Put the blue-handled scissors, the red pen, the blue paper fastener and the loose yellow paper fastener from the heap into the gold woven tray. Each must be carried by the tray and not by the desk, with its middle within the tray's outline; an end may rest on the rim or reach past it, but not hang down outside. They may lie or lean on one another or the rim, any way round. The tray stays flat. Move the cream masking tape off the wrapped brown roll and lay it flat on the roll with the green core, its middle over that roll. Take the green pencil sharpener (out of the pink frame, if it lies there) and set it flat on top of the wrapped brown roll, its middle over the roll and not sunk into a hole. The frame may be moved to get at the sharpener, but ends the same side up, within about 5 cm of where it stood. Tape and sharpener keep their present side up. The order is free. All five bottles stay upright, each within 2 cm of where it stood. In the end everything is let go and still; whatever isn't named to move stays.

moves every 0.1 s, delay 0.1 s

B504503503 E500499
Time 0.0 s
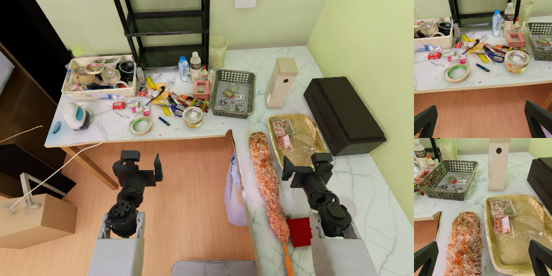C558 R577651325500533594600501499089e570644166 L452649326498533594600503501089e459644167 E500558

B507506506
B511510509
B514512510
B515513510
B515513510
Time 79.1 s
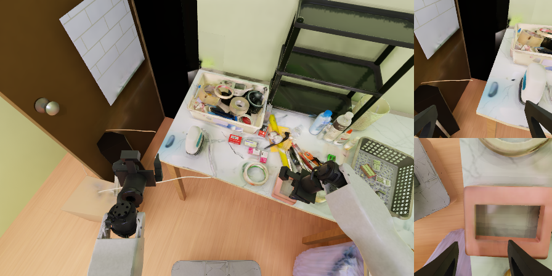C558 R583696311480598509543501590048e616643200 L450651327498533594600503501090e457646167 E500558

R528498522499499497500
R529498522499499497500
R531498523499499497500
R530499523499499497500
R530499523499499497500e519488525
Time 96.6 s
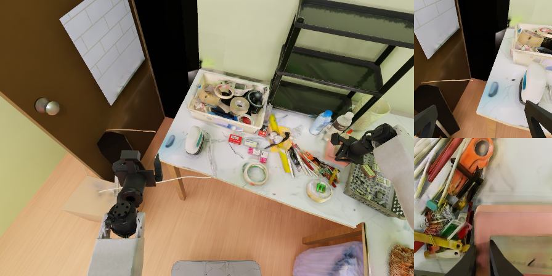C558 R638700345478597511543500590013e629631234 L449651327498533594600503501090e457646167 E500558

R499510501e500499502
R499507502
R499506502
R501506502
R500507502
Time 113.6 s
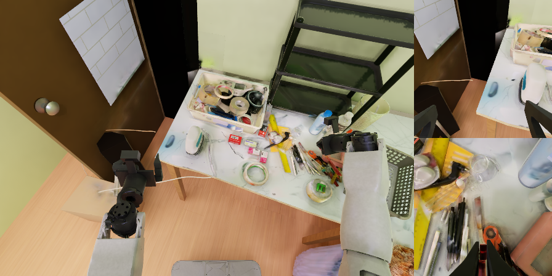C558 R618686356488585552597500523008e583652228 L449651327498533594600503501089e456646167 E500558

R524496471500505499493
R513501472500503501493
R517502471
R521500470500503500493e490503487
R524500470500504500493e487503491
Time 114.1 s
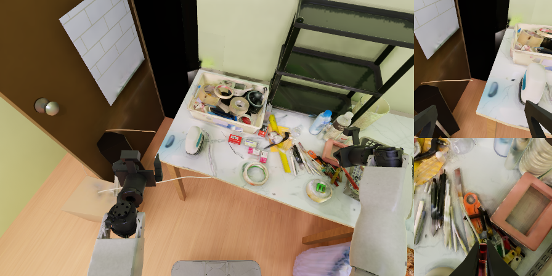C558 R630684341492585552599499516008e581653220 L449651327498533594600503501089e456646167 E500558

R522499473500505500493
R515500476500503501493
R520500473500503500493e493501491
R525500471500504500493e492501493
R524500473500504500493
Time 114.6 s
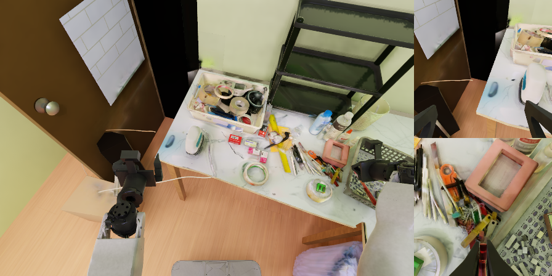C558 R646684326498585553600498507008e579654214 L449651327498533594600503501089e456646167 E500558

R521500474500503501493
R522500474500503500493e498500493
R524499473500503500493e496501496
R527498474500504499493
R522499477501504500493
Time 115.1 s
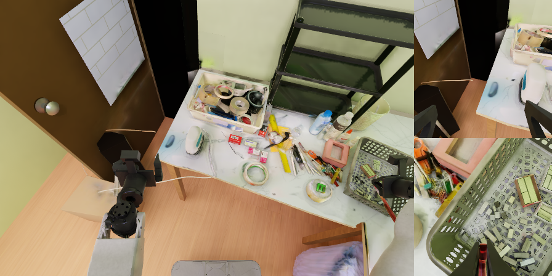C558 R656684314500585552600499502008e578654211 L449651327498533594600503501089e456646167 E500558

R523499476500504500493
R524500475500503500493
R527499474500503500493e504500498
R529499475500504499493e505499500
R527499477500505500493
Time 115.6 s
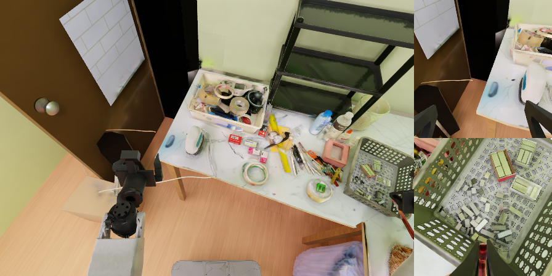C558 R670684299504585552600499495008e581654208 L449651327498533594600503501089e456646167 E500558

R525498479500504500493
R526498479500503500493
R528499478500503500493
R531500475500504500493e511498501
R529500477500504500493e510498503
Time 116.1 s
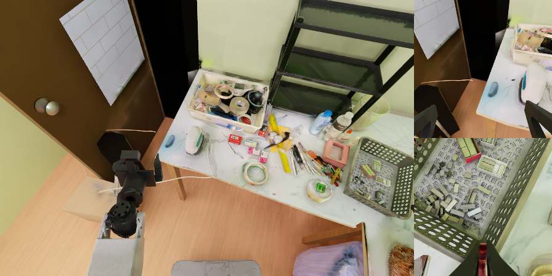C558 R680684290506585553599500489008e585653207 L449651327498533594600503501089e456646167 E500558

R528501479500504500493
R528502482500503500493
R530503482500503499493
R530504481500504499493
R531505479500505500493
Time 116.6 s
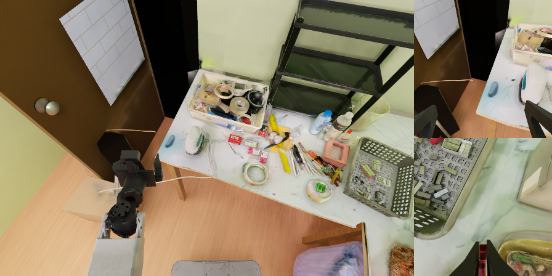C558 R694687279509585552599500483008e591652207 L449651327498533594600503501089e456646167 E500558

R530505481500504500493
R531504482500504499493
R532504483501504499493
R532504483501504500493
R532504484500504500493
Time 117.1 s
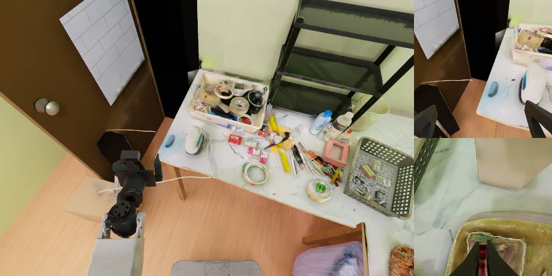C558 R709690269513585551597499476008e599650207 L449651327498533594600503501089e456646167 E500558

R532503485500504500493
R533503485500504499493
R533504485500504499493e525490497
R531511487501504500493e524490498
R528514487
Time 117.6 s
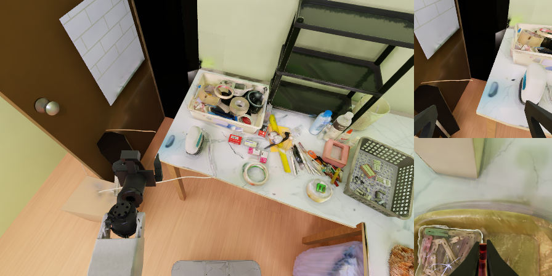C558 R724694262517585550595499469008e609646207 L449651327498533594600503501089e456646167 E500558

R521516488499502500493
R514514493
R507514498
R504513501
R503510501501501500493
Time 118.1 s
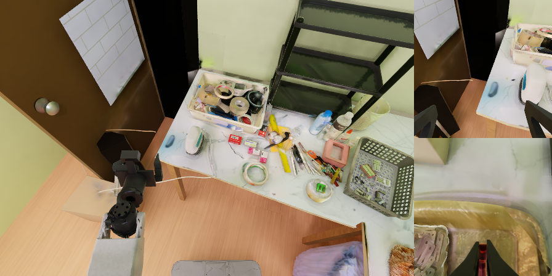C558 R732702257518585549594498467008e616643208 L449651327498533594600503501089e456646167 E500558

R503508500
R503506500
R503505500
R503505501
R503505501
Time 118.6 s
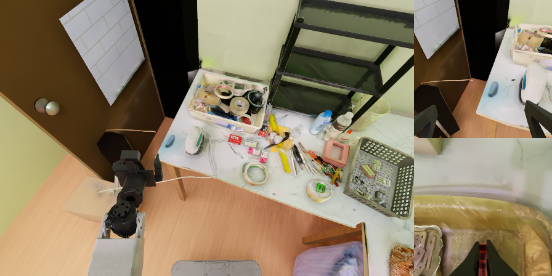C558 R732708256518585549594499467008e617643209 L449651327498533594600503501089e456646167 E500558

R503503501
R503500500
R502498500
R502498501
R502498501
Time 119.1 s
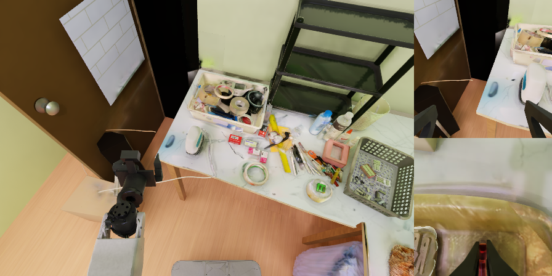C558 R732709256518585549594499467008e618642210 L449651327498533594600503501089e456646167 E500558

R502497501
R501498501
R501498500
R501498500
R501498501
R501498501
R501498500
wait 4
R501500501500501500520
R501500500500501500520
R500500501500500500516
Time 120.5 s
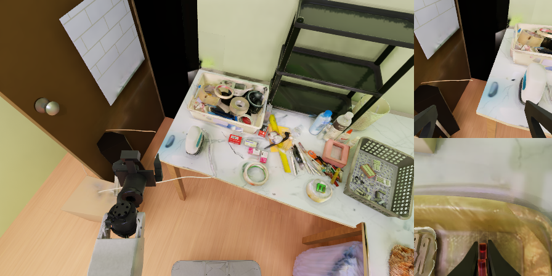C558 R733708256519585549594499466017e618642210 L449651327498533594600503501089e456646167 E500558

hold
hold
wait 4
R499488496
R497475492
R498467490
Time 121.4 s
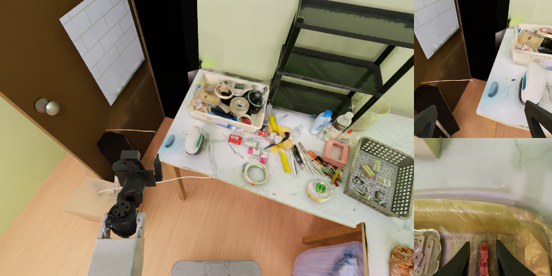C558 R732705257518585550594500466026e617642209 L449651327498533594600503501089e456646167 E500558

R498469486
R497470487
R495471489
R496471488
R497470488e499498479
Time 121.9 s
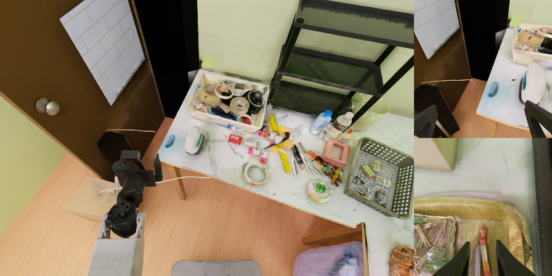C558 R731688252519584550594499466026e615643203 L449651327498533594600503501089e456646167 E500558

R498482491e500498484
R499495494
R500502497
R499502501
R499502501
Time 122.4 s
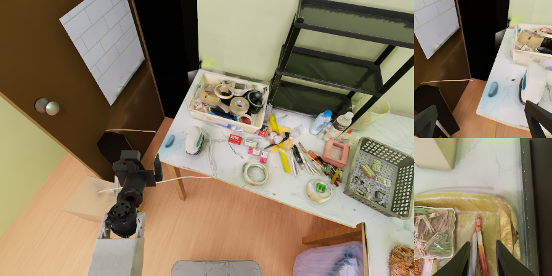C558 R731682248520585550594498465026e615643198 L449651327498533594600503501089e456646167 E500558

hold
hold
hold
hold
hold
hold
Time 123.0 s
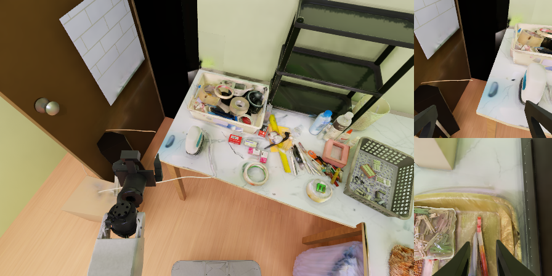C558 R731682249520585550594498465026e615643198 L449651327498533594600503501089e456646167 E500558

hold
hold
hold
hold
hold
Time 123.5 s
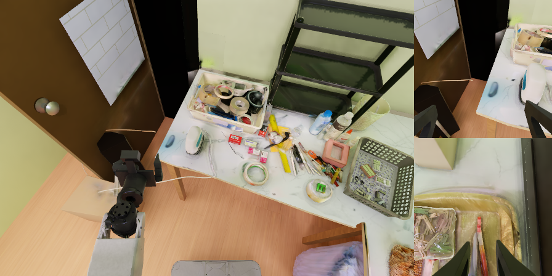C558 R731682249520585550594498465026e615643198 L449651327498533594600503501089e456646167 E500558

hold
hold
hold
hold
hold
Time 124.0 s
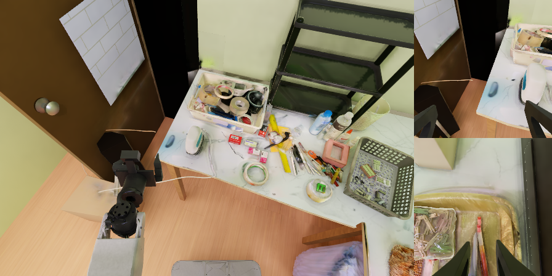C558 R731682249520585550594498465026e615643198 L449651327498533594600503501089e456646167 E500558

done
